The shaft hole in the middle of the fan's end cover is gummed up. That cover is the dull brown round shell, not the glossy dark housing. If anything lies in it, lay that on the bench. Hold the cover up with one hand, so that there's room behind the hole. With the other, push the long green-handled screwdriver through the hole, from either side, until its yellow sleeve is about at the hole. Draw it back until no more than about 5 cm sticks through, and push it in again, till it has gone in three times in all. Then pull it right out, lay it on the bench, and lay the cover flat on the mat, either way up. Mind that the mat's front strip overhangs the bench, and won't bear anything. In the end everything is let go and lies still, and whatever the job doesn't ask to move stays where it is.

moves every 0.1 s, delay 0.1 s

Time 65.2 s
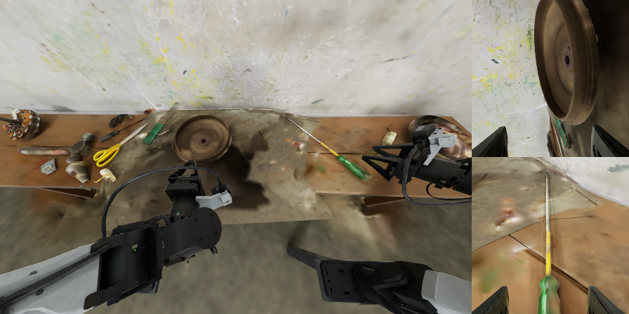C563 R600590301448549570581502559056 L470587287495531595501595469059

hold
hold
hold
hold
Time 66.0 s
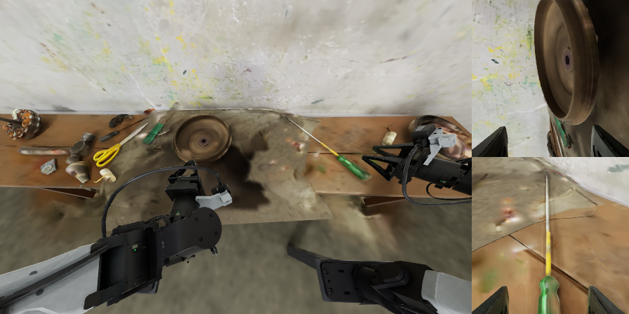C563 R600590301448549570581502559056 L470587287495531595501595469059

done
